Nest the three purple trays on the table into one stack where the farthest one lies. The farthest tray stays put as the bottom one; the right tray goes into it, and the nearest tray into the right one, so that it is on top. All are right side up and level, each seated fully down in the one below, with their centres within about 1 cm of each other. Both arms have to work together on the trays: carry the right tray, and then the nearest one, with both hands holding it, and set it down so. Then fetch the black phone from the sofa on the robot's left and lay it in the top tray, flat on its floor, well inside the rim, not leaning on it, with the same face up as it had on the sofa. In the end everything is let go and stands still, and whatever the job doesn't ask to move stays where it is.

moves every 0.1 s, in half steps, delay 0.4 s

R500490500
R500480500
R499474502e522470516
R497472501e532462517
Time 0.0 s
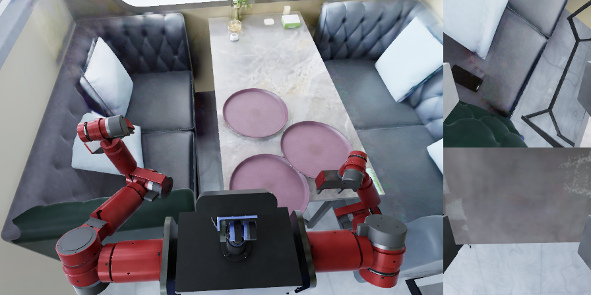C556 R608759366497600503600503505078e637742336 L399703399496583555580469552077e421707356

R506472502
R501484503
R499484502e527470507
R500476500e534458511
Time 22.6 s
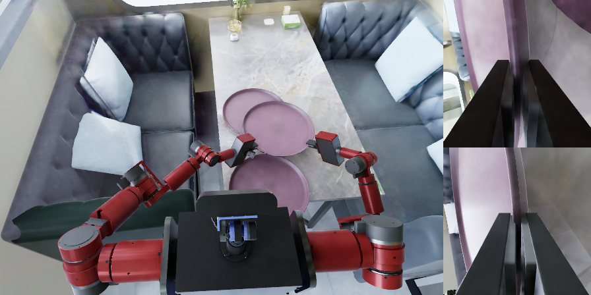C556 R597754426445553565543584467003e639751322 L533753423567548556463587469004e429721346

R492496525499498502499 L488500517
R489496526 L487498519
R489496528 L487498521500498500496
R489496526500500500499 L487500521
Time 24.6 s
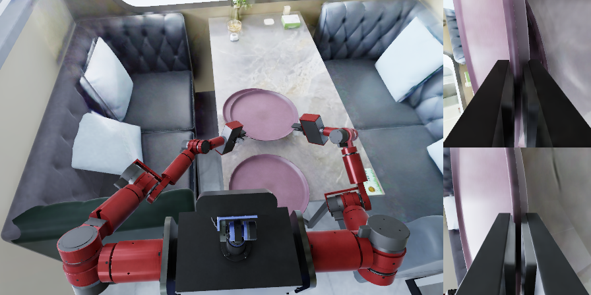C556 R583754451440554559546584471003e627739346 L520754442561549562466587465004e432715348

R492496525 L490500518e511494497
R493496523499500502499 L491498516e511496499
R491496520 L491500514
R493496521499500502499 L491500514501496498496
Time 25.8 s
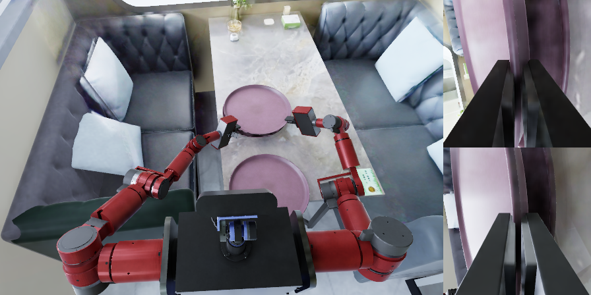C556 R577755463437553557547584473003e620728356 L514755452559548565467588465004e438709349

R499502508 L498504506
R499500508 L498504506
R500500506 L499504504
R500498506497500501499 L499502504
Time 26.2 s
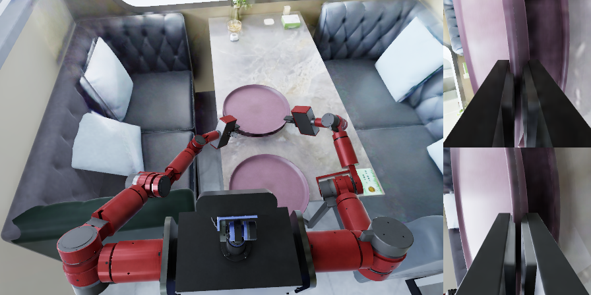C556 R576756464437553557547584473003e618727357 L514756453559548565467588464004e439707349

R501500504 L499502502
R503500503 L499504502
R503502503 L497504501
R501502503 L500504500
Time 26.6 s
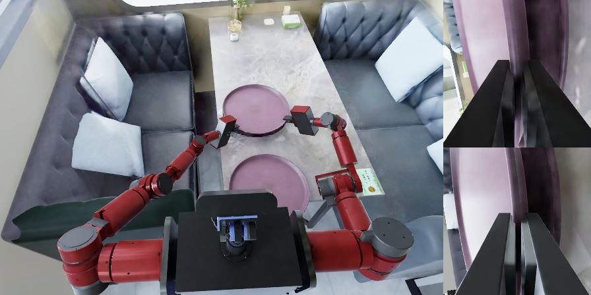C556 R576757465437553557547584473003e617726358 L513756453558548565467588464004e440706349

R501502503 L499504502
L499504502
R502502501 L499504502
R502502501 L500506500
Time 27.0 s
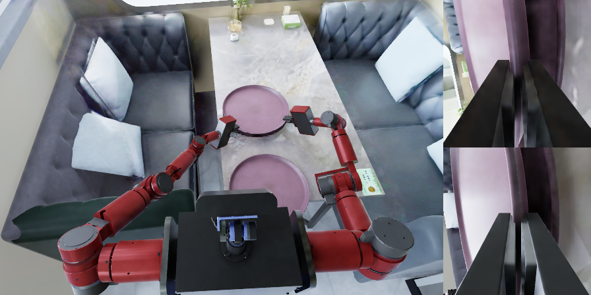C556 R576757466437553556547584473003e617724358 L513757454559548565468588464004e441706349

R501504503 L500506500
R501502503 L499504502
R502500501 L499502502
hold
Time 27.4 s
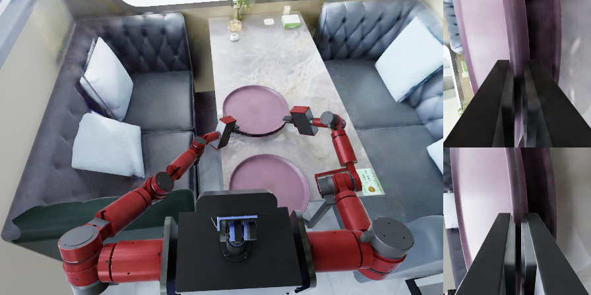C556 R576758466437554556548584473003e617724358 L513758454559548565468588464004e441706349

hold
hold
hold
hold
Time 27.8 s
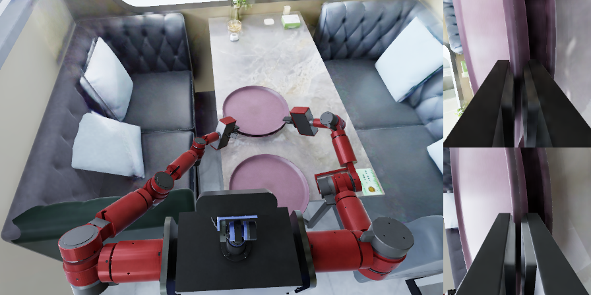C556 R576759466437553556548584473003e617725358 L513759454559548565468588464004e441706349

hold
hold
hold
hold
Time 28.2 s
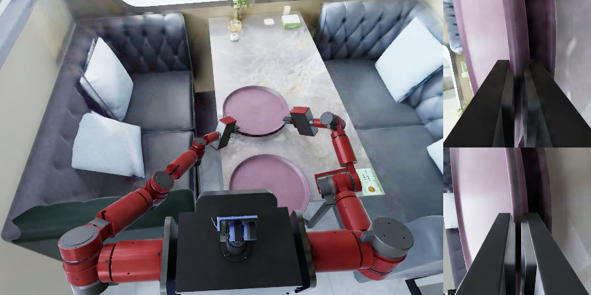C556 R576759466437553556547584473003e617725358 L513759454559548565468588464004e441706350

hold
hold
hold
hold
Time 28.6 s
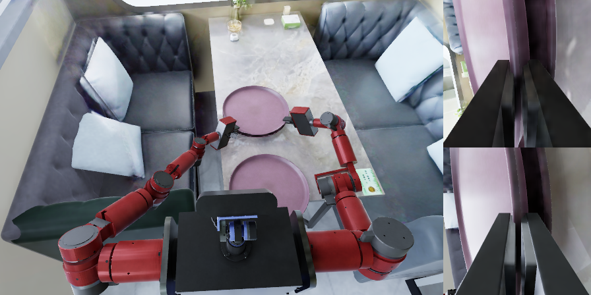C556 R576759466437553556547584473003e617725358 L513759454559548565468588464004e441706350

R501498503499502502509 L497500501500498500509
hold
hold
hold
hold
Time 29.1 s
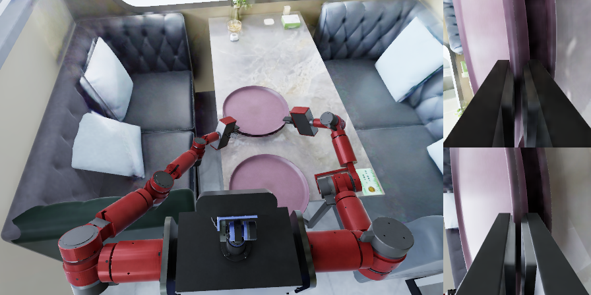C556 R576759466437553556547584473003e617725358 L513759454558548565468588464004e441706350

R502500501500500500514 L498500499500500500514
R503498499500500500507 L498500499500500500505
R504494495 L494494494499502504495
R509494492 L488492486496502507500
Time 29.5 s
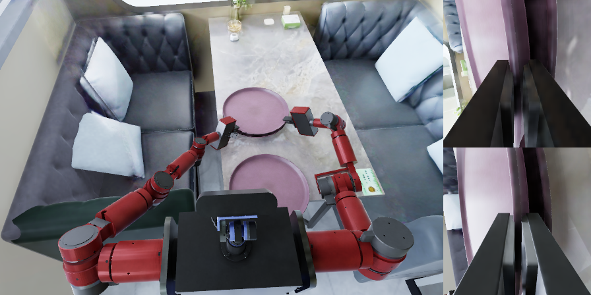C556 R576759466437553557546584473003e617725358 L513759454558548566468588463005e441706350

R514492488 L477488488495500509500e452436533
R518488485 L479484487493500508500
R518486485 L483484486491500508500
R515486486 L480488489492500510500
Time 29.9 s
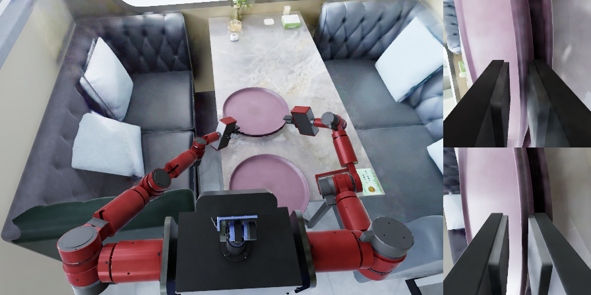C556 R577758465437553557546584473011e618725358 L513759452558550564467586462010e438702352

R514486488500500500505 L484492499498500508505
R514486490500500500505 L491496503501500504505
R508490494 L495502503
R506488496500500500505 L497502503
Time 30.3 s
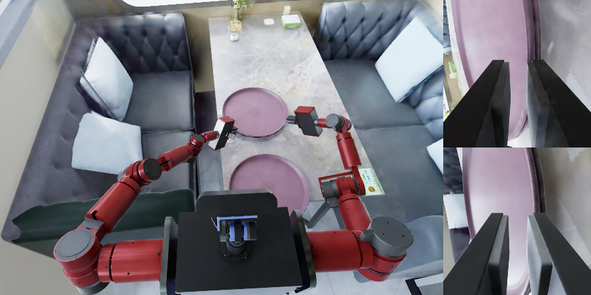C556 R580755462437553557546584473011e621728356 L510756449555557561464582456010e433691355

R506486496500500500505 L496504501
R503490497 L496504501
R503492499
R503490497
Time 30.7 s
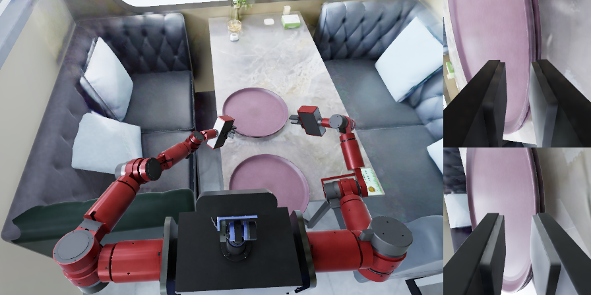C556 R582752460437553557546584473017e623729354 L509755449554559560461581456014e433689354

R503488497 Le490500505
R503490499 Le490500505
R503490499
R503490497
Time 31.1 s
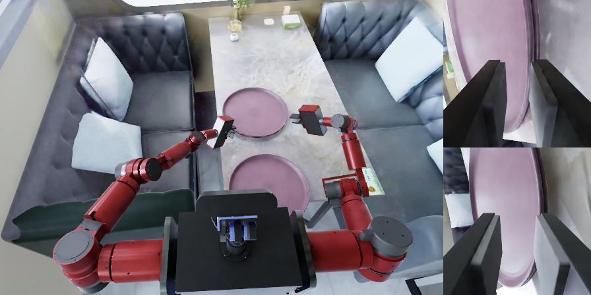C556 R583749460437553557546584473020e624729354 L508755449554559560461581456014e433689354

R503494499
R503494499
R501494498
R501494498
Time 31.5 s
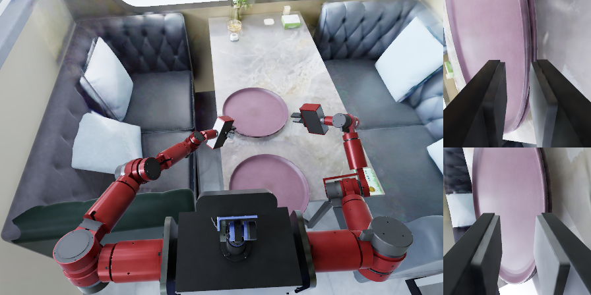C556 R584747459437553557546584473020e625728354 L508756449554559560461581456014e433689355

R501494498
R502496501
R502496501
R501496498
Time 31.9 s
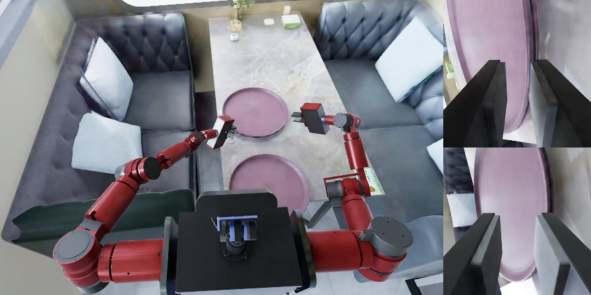C556 R584746459437553557546584473020e625728354 L508755449554559560461581456014e432689355

R501496498
R501496498
R501496498
R503496499
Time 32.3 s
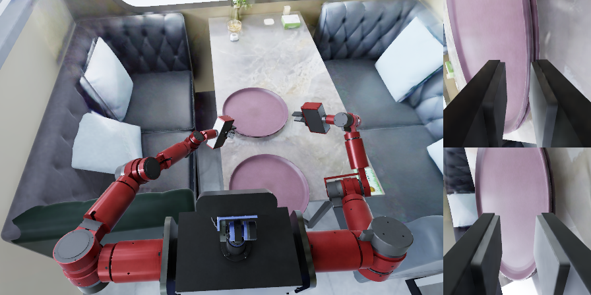C556 R584744459437553557546584473020e626728354 L508755449554559560461581456014e432689355

hold
R500496500
R501496498
R501496498
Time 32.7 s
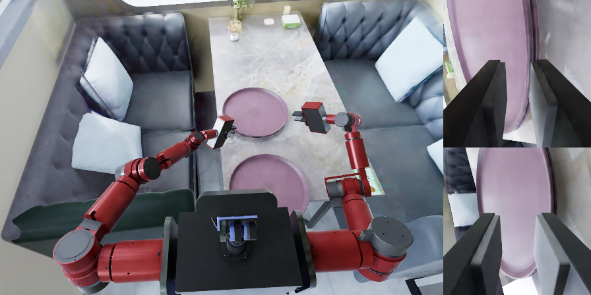C556 R584744458437553557546584473020e626728354 L508755449554559560461581456014e432689355

hold
Le490502505
Le490502505
hold
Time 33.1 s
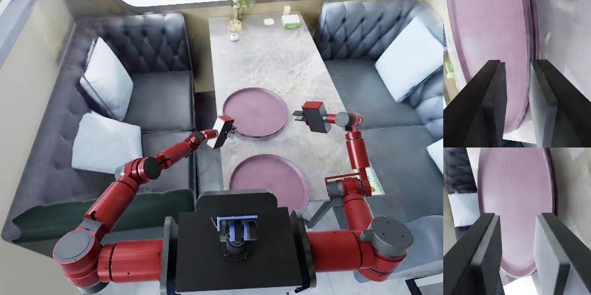C556 R585743458437553557546584473020e626727354 L508755449554559560461581456014e432689355

hold
hold
hold
hold
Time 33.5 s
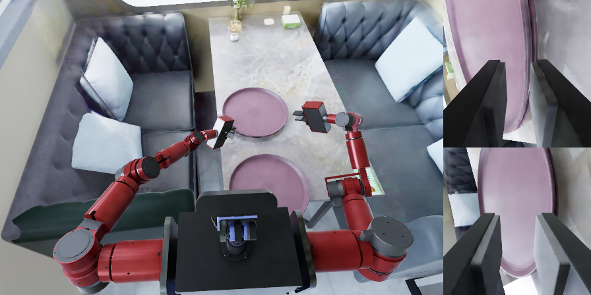C556 R585742458437553557546584473020e626727354 L508756449554559560460581456014e431689356

hold
hold
L501500498499498497500e493500502
L504496495495496490500e485498506
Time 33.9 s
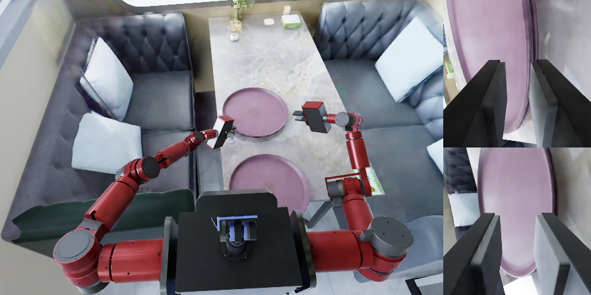C556 R585742458437553557546584473020e626727354 L508755449554559560461581456014e431689356

L507492492490492480500e478498510
L509488490487490475500e471500512
L511482485483488474500e467500512
L510474482480488472500e462498513
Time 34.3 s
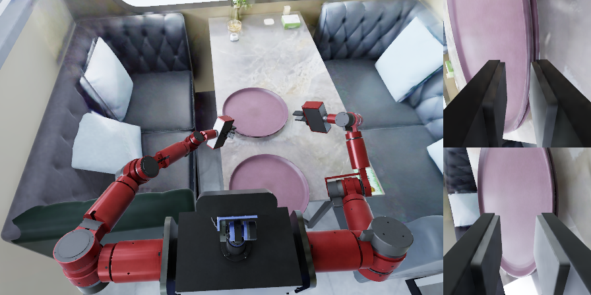C556 R585742458437553557546584473020e626727354 L509755448554558560463581455014e430689356

L511464480479492474500e463498511
L511460480483494480500e463502509
L507464485490496486500e465510510
L505474491492496487500e472516508
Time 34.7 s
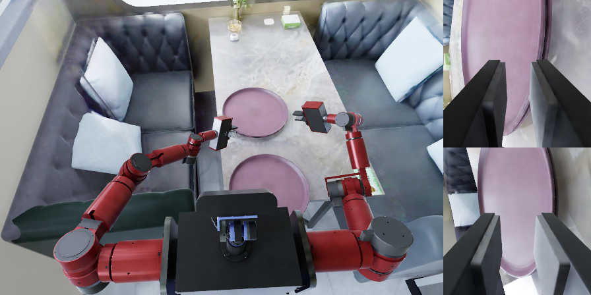C556 R585742458437553557546584473020e626727354 L511752446560555559482580443014e424689359

L501484498496498494500e482514505
L499492504
L501494503
L502496501
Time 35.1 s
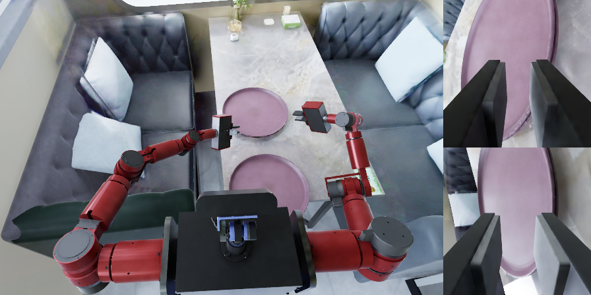C556 R585742458437553557546584473020e626727354 L513746442565553555494575434014e419688360

L502496501
hold
L501496498e496502501
L504494495503502499500e493502502
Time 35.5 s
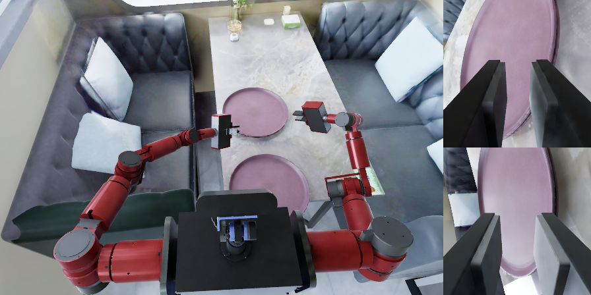C556 R585742458437553557546584473020e626727354 L513745442565553554496574433014e417689361

L509492490505506497500e491502501
L512490483505508497500e489500503
L514488477507508498500e485500501
L517484474509510499500e482500503
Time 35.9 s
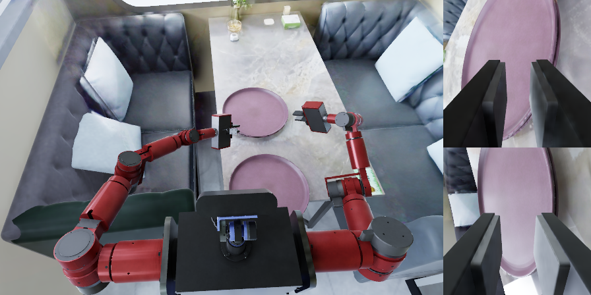C556 R585742458437553557546584473020e626727354 L513744441566552555496575433014e416689361

L517480468511512499500e480500502
L514480464511510497500e476498503
L512480464511510499500e474500502
L509482459510512501500e474498502
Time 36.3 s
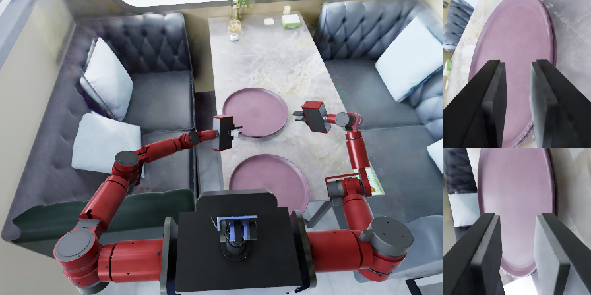C556 R585742458437553557546584473020e626727354 L516742437570548553493578438014e414690361

L504482455512510502500e468502502
L499486451511510504500e466506501
L495492444506510506500e466506501
L492494441506510506500e466502500
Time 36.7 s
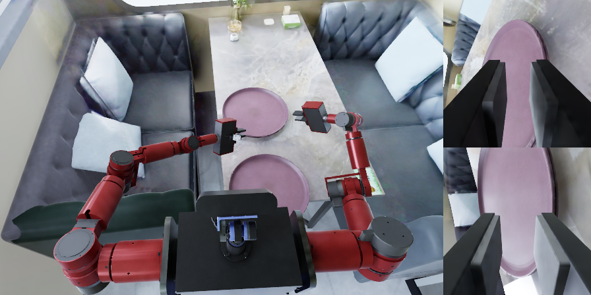C556 R585742458437553557546584473020e626727354 L520737429574544551489583445014e409690361

L488498439508512509500e466500500
L483502438508512513500e467500498
L482504433506514515500e469498498
L479506428504516514500e469498498
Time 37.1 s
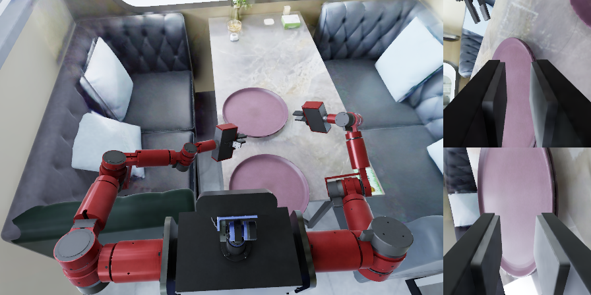C556 R585742458437553557546584473020e626727354 L519735418577543548482586453014e403690362

L474508424503516516500e468498496
L471510421505518518500e470498496
L471510421503520518500e472498495
L470510423503520518500e474496496
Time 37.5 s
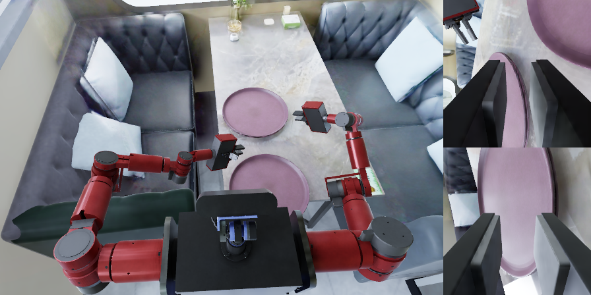C556 R585742458437553557546584473020e626727354 L516736404576548542468586460014e396689361

L470508423503522516500e476496496
L470508425501522515500e477498494
L469508433502520513500e478498495
L472504436503520511500e480498496
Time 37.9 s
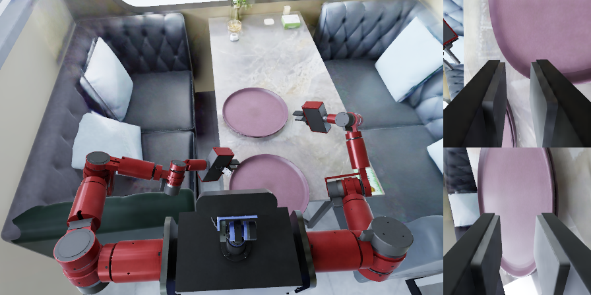C556 R585742458437553557546584473020e626727354 L509739386574559533451581467014e389689361

L476504446501516511500e484498497
L482500458502514507500e489498496
L487498470503510505500e490500497
L492500485501506503500e494500498
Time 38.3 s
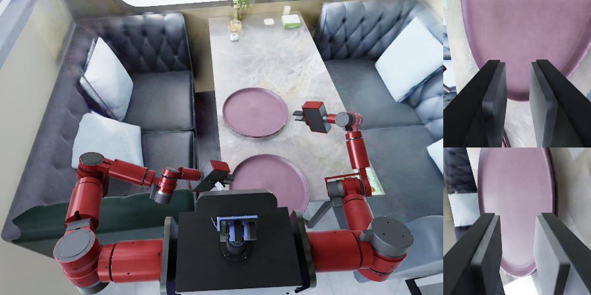C556 R585742458437553557546584473020e626727354 L503742370571567522437574478014e385688360

L499498496e496500499
hold
L499496502
L501496503
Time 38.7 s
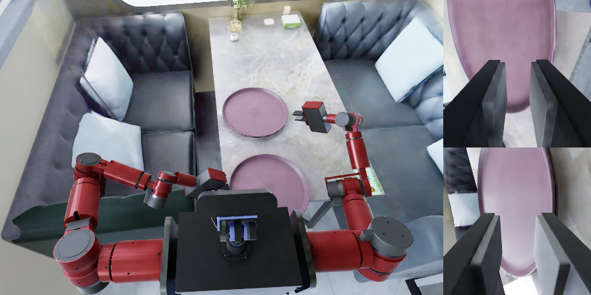C556 R585742458437553557546584473020e626727354 L499743361569571515431571484014e383688359

L501496503
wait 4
L504530508e500514500
L505586518498508499500e503540499
L501602515498510499500e501544498
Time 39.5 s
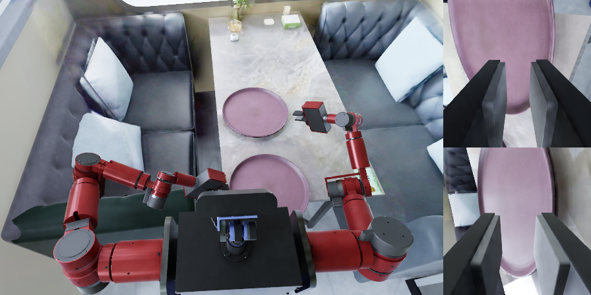C556 R585742458437553557546584473020e626727354 L498742361569571515431571485014e382689359

L495554509e501522498
L497514501
L497514501
L498506499
hold
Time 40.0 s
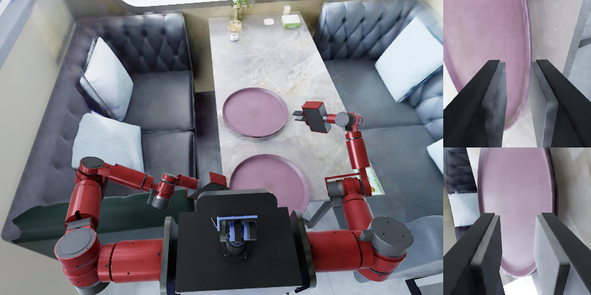C556 R585742458437553557546584473020e626727354 L499755364570570512431571488014e383694359

hold
hold
hold
hold
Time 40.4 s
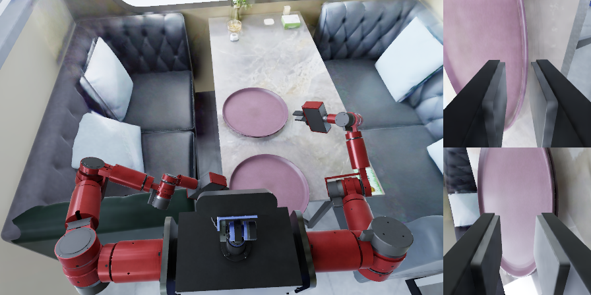C556 R585742458437553557546584473020e626727354 L499756364571570512431571488014e383695359

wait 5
R504500493 L501508498
R507500484 L503514499499502502500
R500500500 L500500500500500500500
R500500500 L500500500
R499496496 L500494500
hold
hold
hold
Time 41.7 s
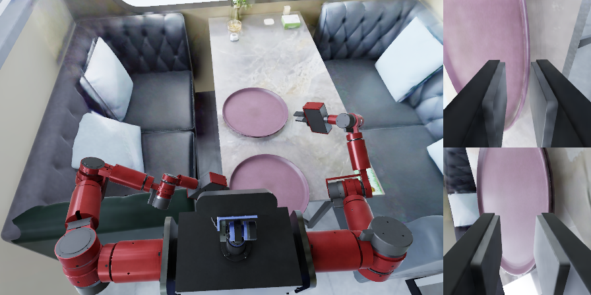C556 R585742457437553557546584473020e627728354 L500756364571570512431572488014e383695359

L503508499500500506500
L504514499498500514500
L509512499498502512500
L510510501499502508500
L508510501500500506500
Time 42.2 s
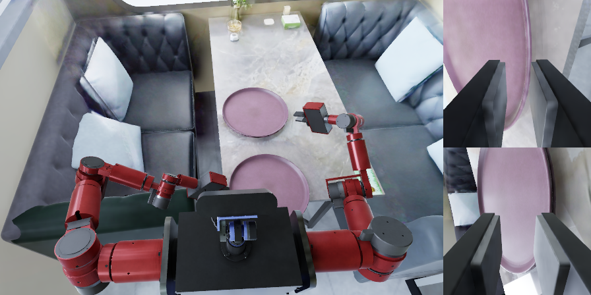C556 R585742457437553557546584473020e627728353 L500756364570571512430571488014e384693359

L506508500500500506500
L506508500
L506506500e502524501
L504508499e500528500
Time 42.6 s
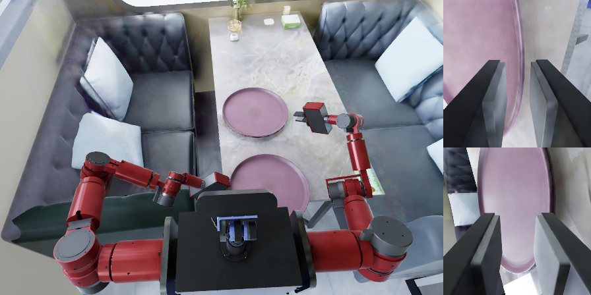C556 R585742457437553557546584473020e627728353 L501759364564576511425565487014e390689361

L507508498
L506506500
L503502499
L502502501
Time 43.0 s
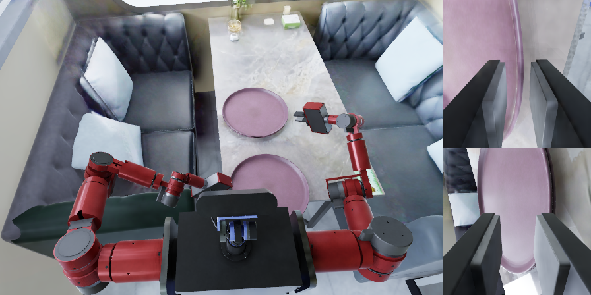C556 R585742457437553557546584473020e627728353 L502760365562578511423563487014e392691361

L504504501
L504504499
L503504499
L502504501
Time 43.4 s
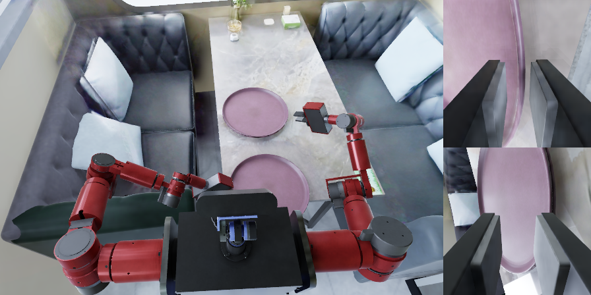C556 R585742457437553557546584473020e627728353 L503761365562578511423563487014e393692361

L502506501
L503506499
L504504499
hold
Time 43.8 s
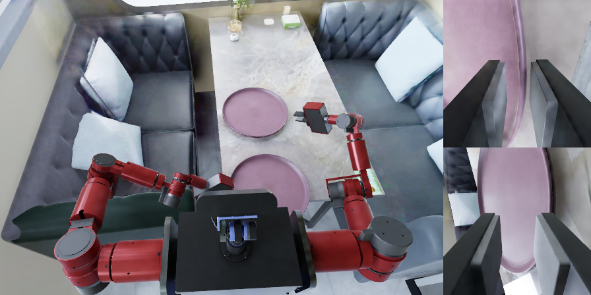C556 R585742457437553557546584473020e627728353 L504762365562578511423563487014e393693361

L500502500500500500494
L500502500500500500494
hold
hold
